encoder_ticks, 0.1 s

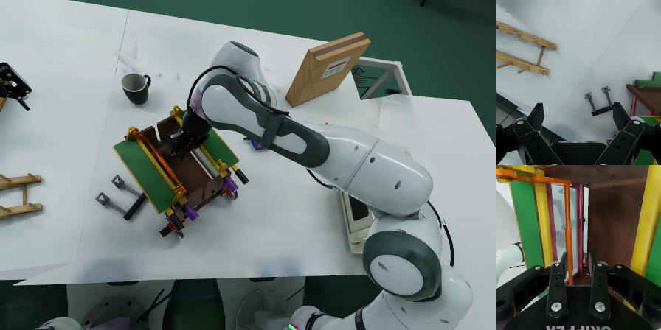R joints -8 32 51 -86 10 107 -1, 480 81 215, -35 42 -83, 51 -66 -55, 33. L joints -12 -14 10 -108 2 93 -37, 475 420 354, 0 0 -100, 63 -78 0, 85. Camera 150 11 868, 43 -18 -89, -2 -98 19
1958,2413,2630,1073,2159,3262,2039,33,1916,1884,2166,822,2070,3110,1630,85

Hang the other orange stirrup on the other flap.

1946,2411,2627,1166,2156,3162,2056,34,1916,1884,2166,822,2070,3110,1630,85
